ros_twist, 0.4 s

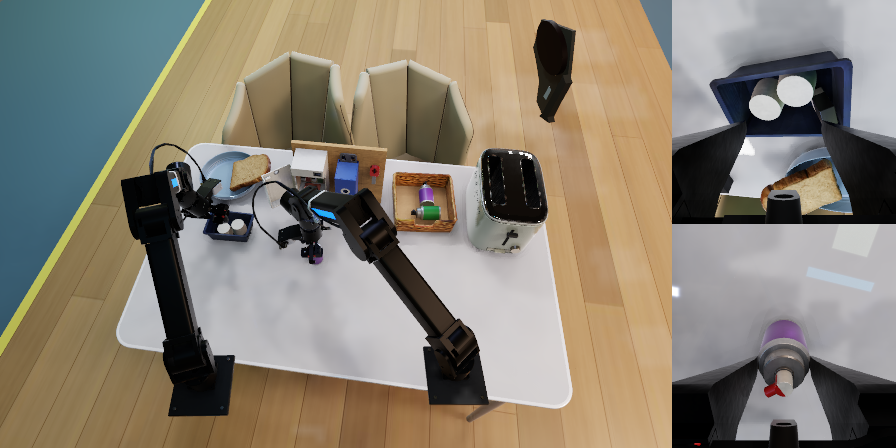R 383 37 63, 0 -1 -100, -100 4 0, 47. L 483 330 102, 18 -26 -95, 39 91 -17, 64. Camera -191 -28 1101, 54 0 -84, -4 -100 -3

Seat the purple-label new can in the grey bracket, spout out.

right_twist: {linear: {x: 0.002, y: -0.001, z: 0.000}, angular: {x: -0.01, y: 0.01, z: 1.75}}
right_gripper: {position: 0.002}
left_twist: {linear: {x: 0.000, y: 0.000, z: 0.000}, angular: {x: 0.00, y: 0.00, z: 0.00}}
left_gripper: {position: 0.064}
